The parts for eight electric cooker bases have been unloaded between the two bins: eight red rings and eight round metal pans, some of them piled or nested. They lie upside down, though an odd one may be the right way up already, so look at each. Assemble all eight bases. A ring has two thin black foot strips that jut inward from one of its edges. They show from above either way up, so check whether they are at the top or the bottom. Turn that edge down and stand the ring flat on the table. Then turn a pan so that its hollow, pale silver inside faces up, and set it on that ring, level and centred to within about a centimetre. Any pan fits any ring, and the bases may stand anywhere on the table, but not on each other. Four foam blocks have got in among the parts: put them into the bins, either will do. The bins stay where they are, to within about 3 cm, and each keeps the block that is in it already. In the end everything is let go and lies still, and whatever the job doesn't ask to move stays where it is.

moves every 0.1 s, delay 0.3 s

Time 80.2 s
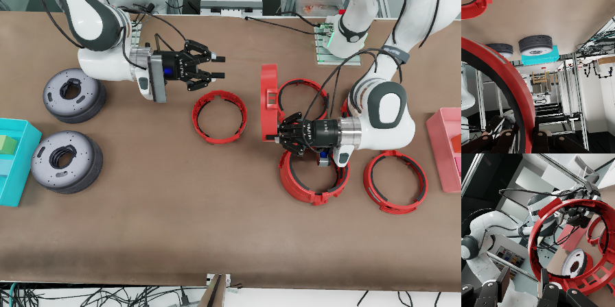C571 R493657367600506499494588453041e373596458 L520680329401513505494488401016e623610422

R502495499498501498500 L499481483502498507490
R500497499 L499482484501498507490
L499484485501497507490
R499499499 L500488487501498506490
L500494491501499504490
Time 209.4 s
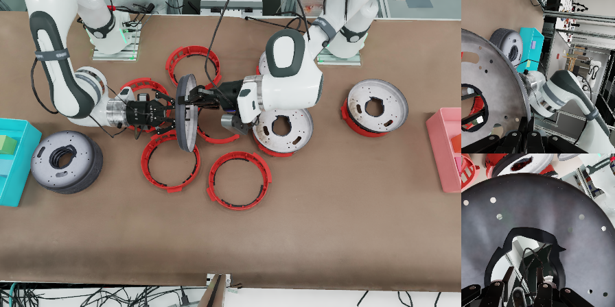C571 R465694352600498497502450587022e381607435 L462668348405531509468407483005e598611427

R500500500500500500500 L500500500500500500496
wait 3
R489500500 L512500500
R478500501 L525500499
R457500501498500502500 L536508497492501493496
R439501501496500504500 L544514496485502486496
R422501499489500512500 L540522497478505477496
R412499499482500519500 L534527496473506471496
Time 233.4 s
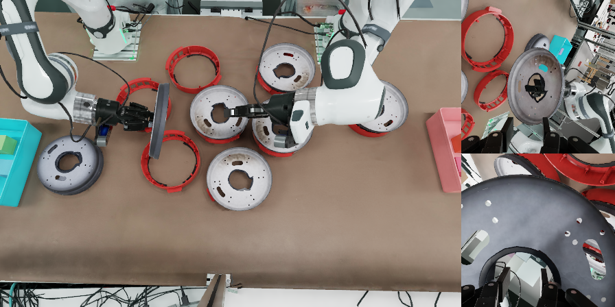C571 R445698349596527497486558580039e368601442 L495668338410541516456420459038e609607429

R527500504493498490540 L484481493501500508500
R515499501497499495540 L490481492500500507500
R507499500500499498540 L492482493500500506500
R504499500501499499540 L492483493500500506500
R503500502502499499540 L493487495500500505500
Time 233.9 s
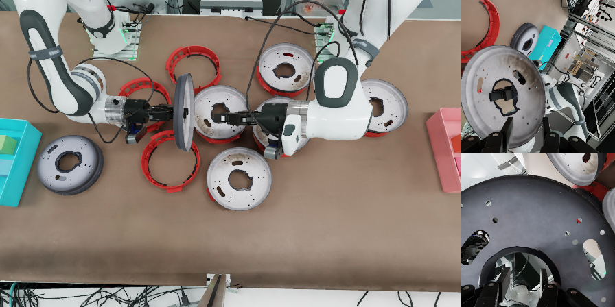C571 R463696353600501497501577564039e373605434 L488668336407532519463419454038e608612422

R503501503502499499540 L494493497500501503500
R503502503502499500540 L496498499
R502502502502499500540 L498500500
R501502501502499500540
R500501500502500500540
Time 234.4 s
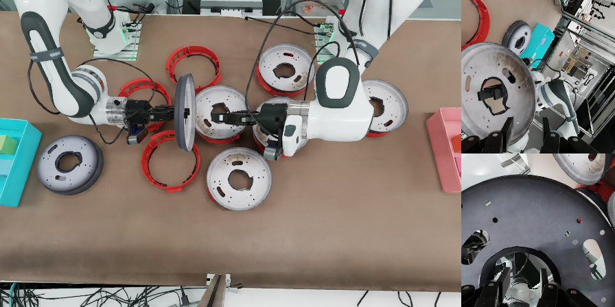C571 R464695353600500498502578563039e373606434 L486663334406527518467418453038e608613421

R499501499502500500540
R499500499502500500540
R499499499501500500540
R500499499501500500540
R500499500500500500540
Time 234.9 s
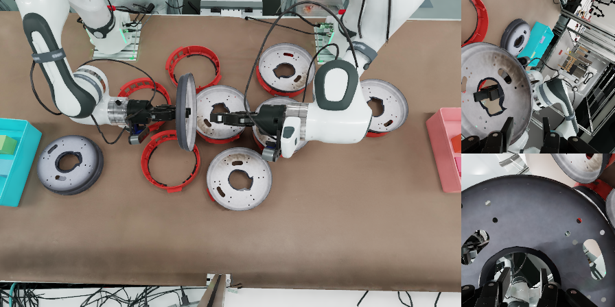C571 R465695353600500498501577564039e373606433 L486664334405527519468418453038e608613420

R501499500500500500540
R501500500500500500540
R500500500500500500540
R500500500500500500540
R500500500500500500540
R500500500500500500540 L491503503
R500500500500500500540 L480506506500499500500
R500500500500500500540 L462512509
R500500500500500500540 L447517509
R500500500500500500540 L445518506
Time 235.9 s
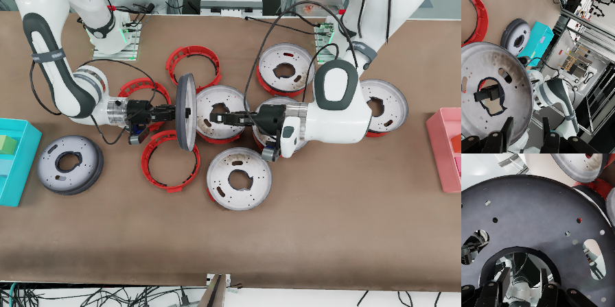C571 R465695353600500498501576565039e374606433 L485664335406527519467418454038e607614420

R500500500500500500540 L449517501
R500500500500500500540 L460513495501498502500
R500500500500500500540 L468510492501497502500
R500500500500500500540 L480506489501497502500
R500500500500500500540 L487503489501497501500
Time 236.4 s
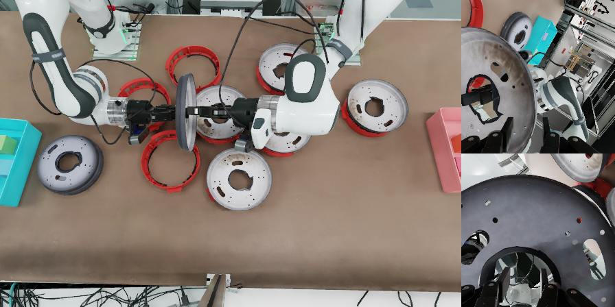C571 R465695353600500498501576565039e374606433 L469668341406528520466417455038e601616419

R500500500500500500540 L492502490501497501500
R500500500500500500540 L494501491
R500500500500500500540 L494502492
R500500500500500500540 L494502492
R500500500500500500540 L495502493502498501462
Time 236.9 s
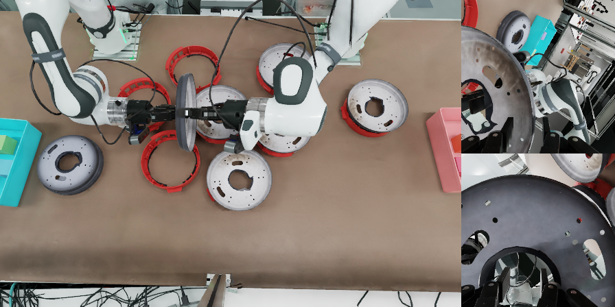C571 R465695353600500498501576565039e374606433 L464670341406527519467417455038e598619417

R500500500500500500540 L496501495502499501462
R500500500500500500540 L498501497501500501462
R500500500500500500540 L499500498501500500476
R500500500500500500540 L500499500500500500491
R500500500500500500540
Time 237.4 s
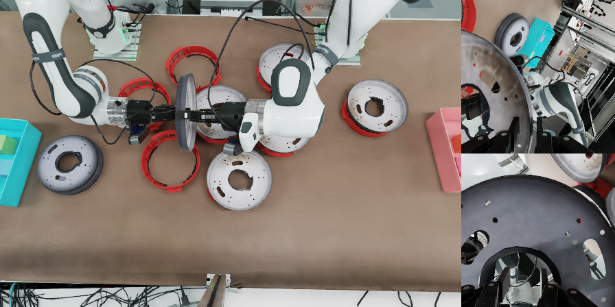C571 R465695353600500498501576565039e374606433 L463670339405527518468417454024e598620416

R500500500500500500474
R500500500500500500474
R500500500500500500474
hold
hold
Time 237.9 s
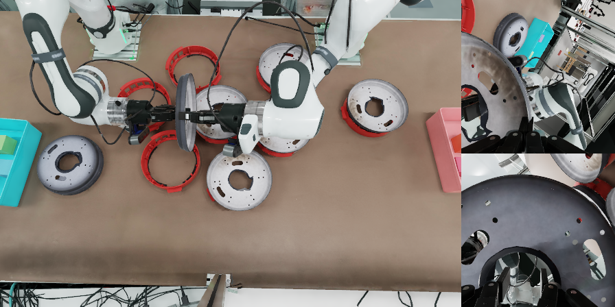C571 R465695353600500498501576565039e374606433 L463670339405526517469417453003e597621416

R499501500500500501483 L501499502
R499503501 L501499502
R499503501
R500500500500500500500 L500500500
hold
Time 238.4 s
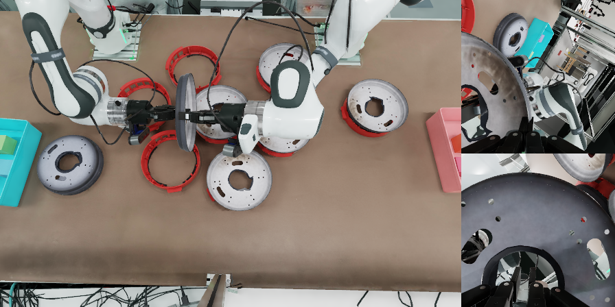C571 R465694353600499498502576564014e373606433 L463670339405526517469417453003e598621416

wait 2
R488500500 L513500500
R476500501 L526500500
R453501500501500504500 L536506511505500493497
R432502503502499508500 L544511525510501486497
R415504503505499519500 L536519546517501475497
R406502503507500529500 L526523560522499467497
R405501502508501537500 L511528571523496462497
R408500502508502541500 L501532576523494460497
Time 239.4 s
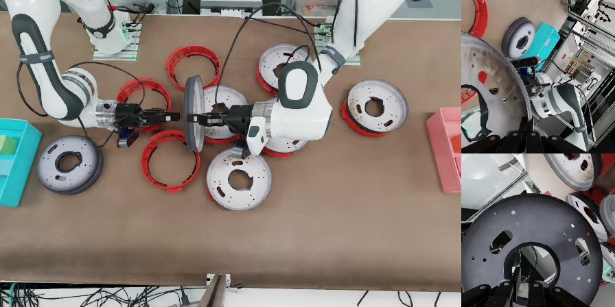C571 R453697350600504497499575566014e371605434 L469673339407532518463423448003e599619418

R410502500508503542500 L493537579521491459497
R409507497508504542500 L489541577519489460497
R406513493508505542500 L487544574516487460497
R404517489507506542500 L486546571514486461497
R404521486506506542500 L484548568512485460497
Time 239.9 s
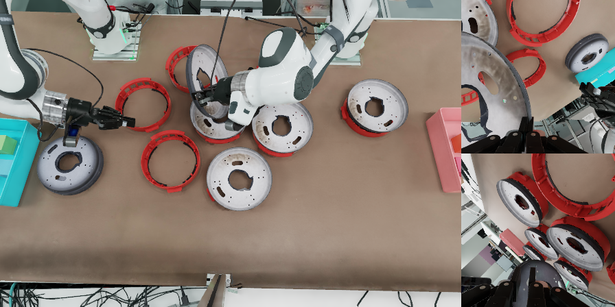C571 R418700347588548499469559575014e363599446 L469684365430566528439466429003e595612428

R405522484506507542500 L481549566511484460497
R408523484505507542500 L477552560509483458497
R410524483504507542500 L474554554506482458497
R411531480503507540500 L473559546503482459497
R411538478503507538500 L473563540501483462497
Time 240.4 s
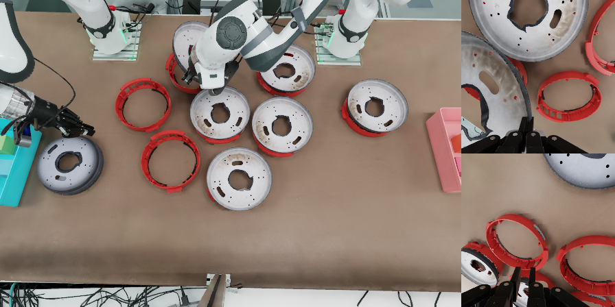C571 R382708342549587500452528583014e361597451 L461700394465589531448509415003e583615436

R419548478502504527500 L480559523500488473497
R426556479502502518500 L487553509500493482497
R446554483501499511500 L496534497500497490497
R461549488501498508500 L503515491500499494497
R477531491501496505500 L506500491500500496497
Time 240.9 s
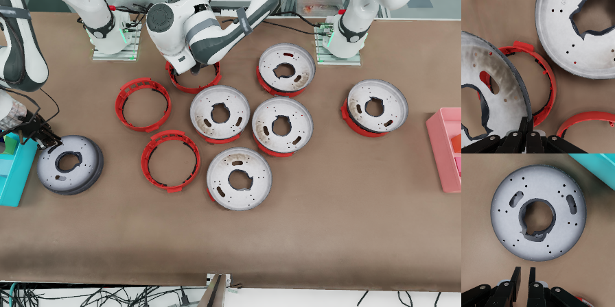C571 R351719337508600500455504589014e361599446 L452721415501595531477530407003e562634438

R488515494501495503500 L508493494500501497497
R492503495500495502500 L509494497500501497497
R493497496500495502500 L509497499500501496497
R494497497500495502500 L509499499500501497497
R494499499500495502500 L505500500
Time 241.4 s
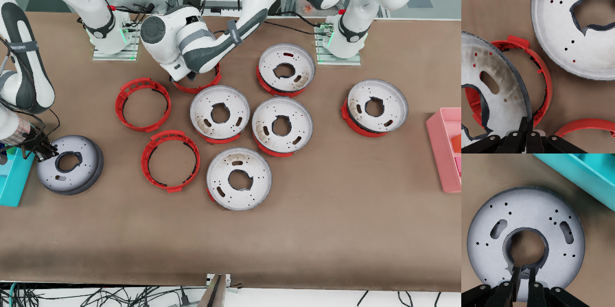C571 R341734334502600502458499591014e362604434 L449728414503595531480531407003e557644438

R494500500500495502500 L502501500
R494500501501497502500
R495501501
R497501501
R499501500
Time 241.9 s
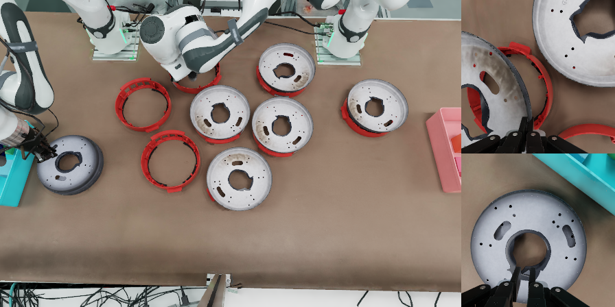C571 R340733333501600501455500589014e362605434 L452727413506595531481531407003e557644438

hold
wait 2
R501512500 L499512499
R501524499500500500500 L498523498
R502544498 L497542498
R503560496499499499500 L495557497
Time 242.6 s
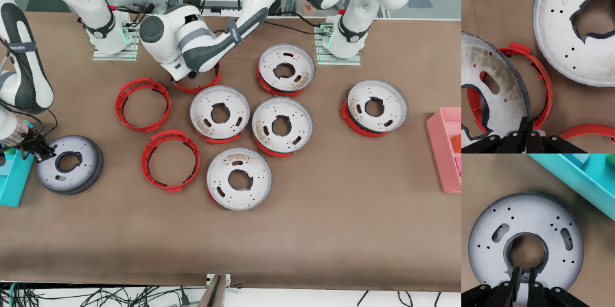C571 R339734334500600501454499589014e362605433 L452727413507595530481531407003e556644438

R504563496 L494557498
R506558497498500497500 L495550499
R505544496498501497500 L495536499
R506531495497502497500 L495524498
R506515494497502497500 L497512499
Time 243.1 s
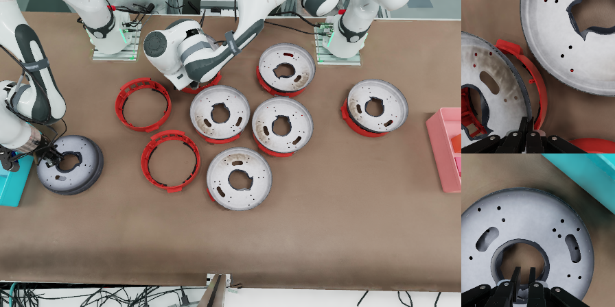C571 R338749334498600503452496588014e363610426 L452742413508595531482532407003e555650437

R507505494497502497500 L499505500500501502497
R507500494497502496500 L499502500
R507498495497502496500 L499502500
R507499496497502496500 L499502500
R507499497498502497500 L499502500
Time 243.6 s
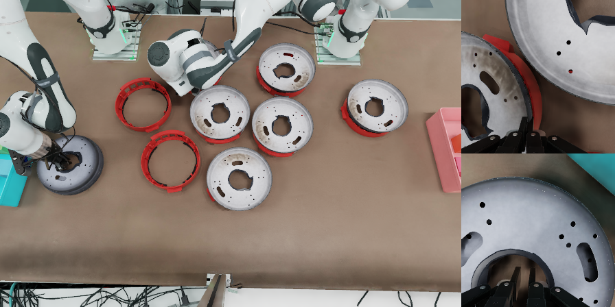C571 R338760334497600504452495587014e363616419 L452749413508595531481532407003e553654436

R505499498498502497540 L499502500
R504499499498501498540 L499502500
R502499500499501499540 L500502500501500501522
R501499501500500500540 L500501501501500501522
R501499502500500500540 L501501501501500501522
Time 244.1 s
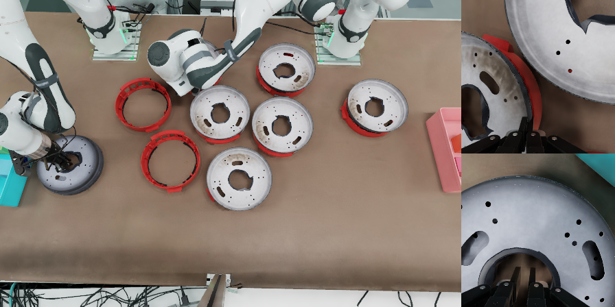C571 R339760333500600502453498588020e363616419 L452749413508595531481532407003e553654436

R501499502500500500540 L501500501501500501511
R501488502500500500540 L500490498
R501477502500500500540 L500479495
R508456504500501497540 L502458486501501503500
R516437505500501494540 L505442480502503505500
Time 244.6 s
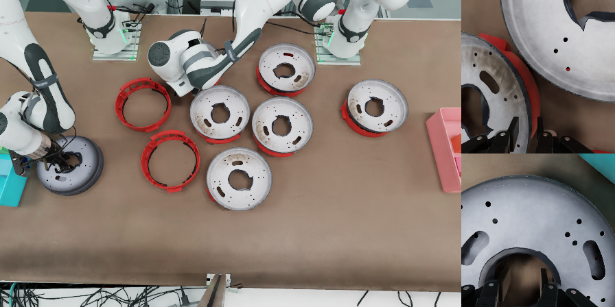C571 R339760332501600501453499588039e362616420 L451750413507595530480531407025e554653436

R537424510500503486540 L514429470502508513513
R555420515500505478540 L524423465502513520513
R572427520501506471540 L535423462500517527513
R578436523501506469540 L544426462498520532500
R580446524502506469540 L551430464494520533500
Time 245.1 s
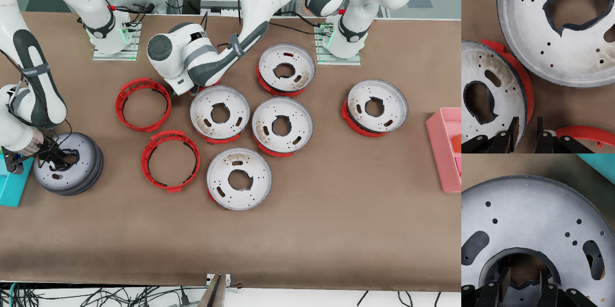C571 R345747332508600501455503589039e362610426 L451734404499596529472528408030e559645435

R580453524502505470540 L554434466492520533500
R582458523503505471540 L553437467489519532500
R583459523503504472540 L550439466487518531500
R584460523504504473540 L546440464485517531500
R584460523504504473540 L543440462483516531500
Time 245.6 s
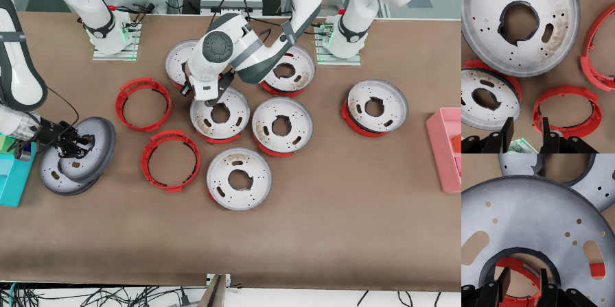C571 R373727336544590499466518592039e361602438 L461708386469590529444507417038e579620431

R584460523504504473540 L539441460481514531500
R585461523504503473540 L536442460480513531500
R586462523505503472540 L531445461477512531500
R587463523505502471540 L527447462476512532500
R587465523506502469540 L520450466474511531500
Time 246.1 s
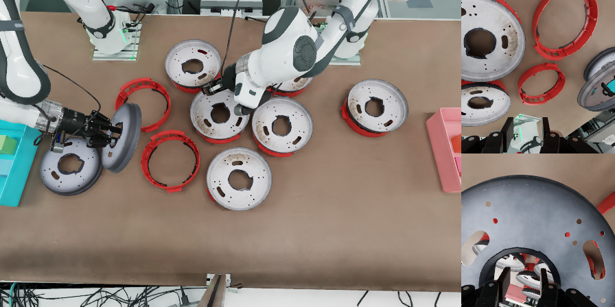C571 R409714342576565498481525595039e363600442 L481683368436573523433461437038e600605437

R586467522507502467540 L516453469473510531500
R581472519507501467540 L505459474474508528500
R577477515507500467540 L497464478476506526500
R562484510506499473540 L483476487483505519500
R550489507506498479540 L473485494489504513500
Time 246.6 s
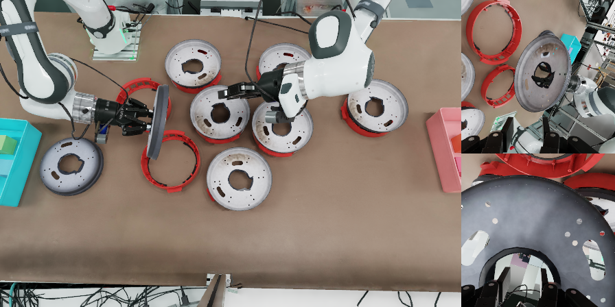C571 R443701350595530497496524597039e366601442 L492666351413548512451420465038e609601441

R530492501504498487540 L474491498495503508500
R517492497502498492540 L479492496498502506500
R509491495501499495540 L484492492499500504500
R506491496501499496540 L487490490499500504500
R505491498501499497540 L488490491500500504500
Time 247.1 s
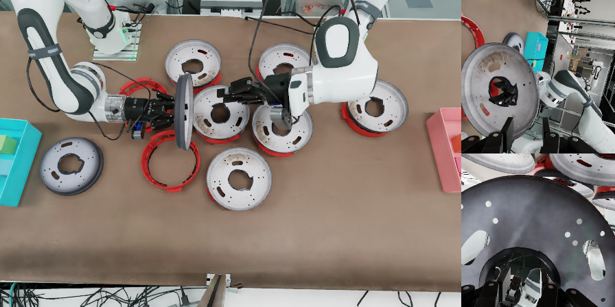C571 R463697355600503497502518598039e370605435 L490661348406534508465408484038e609601440

R505492499501498497540 L487490491500500504500
R504495499501498498540 L488491492500500503500
R503497499501499499540 L491494494
R502501499502499499540 L494497496
R501502499502499500540 L498499498
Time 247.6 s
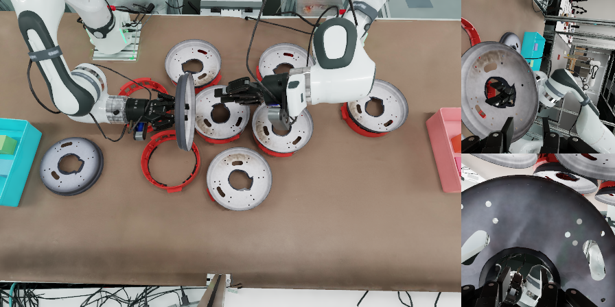C571 R464695354600500497503518598039e370605434 L488660347406532508467407485038e609601439

R500501499502500500540
R499501499501500500540
R499499500501500500540 L502500502
R499499501501500500540 L502500502
R500499501500500500540 L502500502
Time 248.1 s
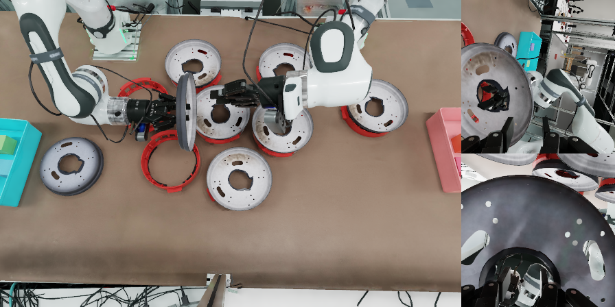C571 R465695353600499498502518598039e371606433 L486659346405530508469406485038e608603436

R500499501500500500540 L502500502
R500499501500500500540 L501500502
R500499501500500501540 L501500502
R500499501500500501540 L502500502
R500499501500500501540 L491503503
R499499501500500501540 L480507504
R499499500500500501540 L462513505
R499499500500500501540 L448518505
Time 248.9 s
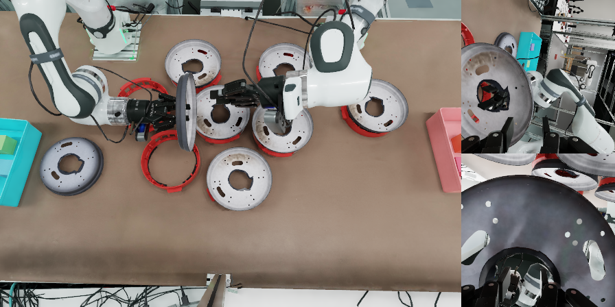C571 R465695353600499498502517599039e371606433 L486659346405530508469406485038e608603436

R499499501499500501540 L446519502
R499500501499500501540 L450517497
R499500501499500501540 L460513493502500503500
R499500501499500501540 L468509490501500503500
R499500501499500501540 L479505490
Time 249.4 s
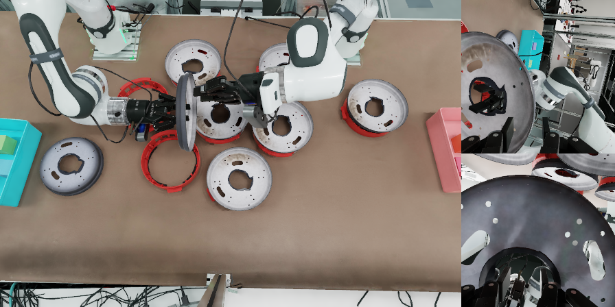C571 R465695353600499498502517599039e371606433 L473664350406533507467407486038e604605434

R500500502499500500540 L487501491
R500500502500500500540 L492500492
R500500502500500500540 L495499493
R500501502500500500540 L496499494
R500501502500500500540 L496500494
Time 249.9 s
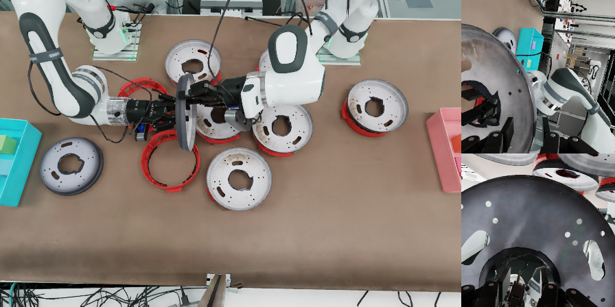C571 R465695353600499498502517599039e371606433 L464667350405531508468407485038e599609429

R499501502500500500540 L496501494500500501462
R499501502500500500540 L497501496500500501462
R499501502500500500540 L498501497500500500463
R499500501500500500540 L499500499500500500477
R499500501500500500540 L500500500500500500492
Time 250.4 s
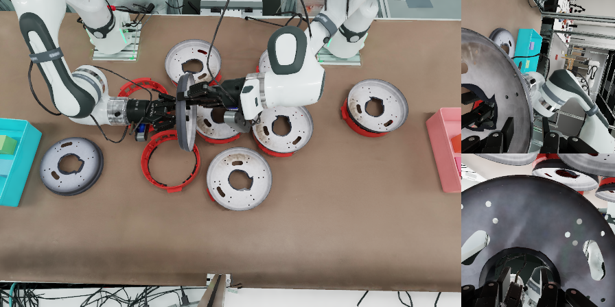C571 R465695353600499498502517599039e371606433 L463667349405530507469406485031e599610429

R500499500499500500540 L502500501
R500499500499500500474 L502500501
R500499500499500500474 L502500501
R500499500499500500474 L502500501
L502500501
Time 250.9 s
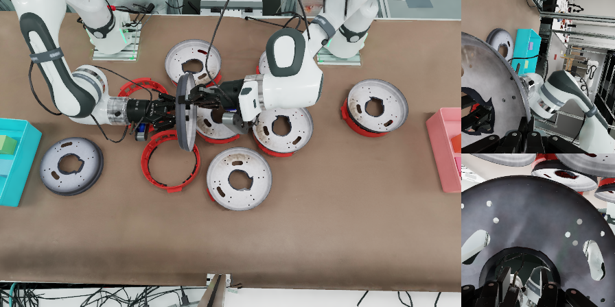C571 R465695353600499498502517599039e371606433 L462667348405530507470406485005e598611428

L502500501
R500500500500500500483 L502500502
R500503501 L501498503
R499506501 L501497503
R500500500500500500500 L500500500
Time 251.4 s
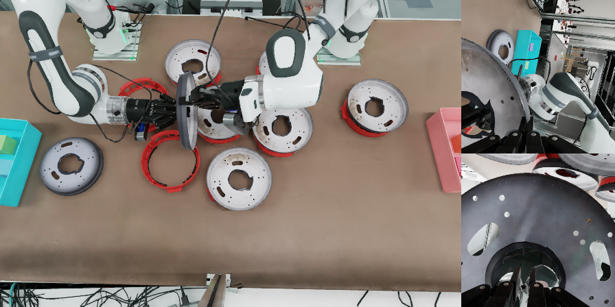C571 R465694353600499498502518598014e371606434 L463668348405530507469406485004e599611427

R500500500
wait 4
R488499499 L512500500
R477499500 L524500500
R454500500501500502500 L529503503493501497497
R434502501501499505500 L530504507486502494497
R416505499503500514500 L520507513474505488497
